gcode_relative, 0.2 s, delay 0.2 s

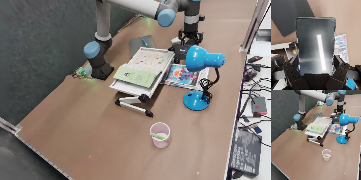R 601 240 176, 0 0 -100, 99 -15 0, 74. Camera 796 -599 729, -45 52 -72, 86 47 -20

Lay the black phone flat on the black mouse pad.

G91 G1 X-23.5 Y38.2 Z-31.9 A0.1 B-0.1 C6.2 S33.8
